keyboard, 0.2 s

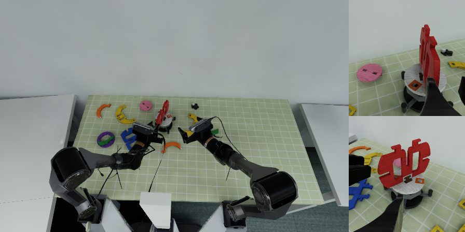R 87 771 465, -52 34 79, 83 -1 55, 98. L -76 793 472, 35 26 90, 93 1 -37, 29. Camera 944, 2 83 55, 100 -2 0

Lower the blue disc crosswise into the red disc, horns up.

L> a16 f11 w1 k6 e3 j6 z15
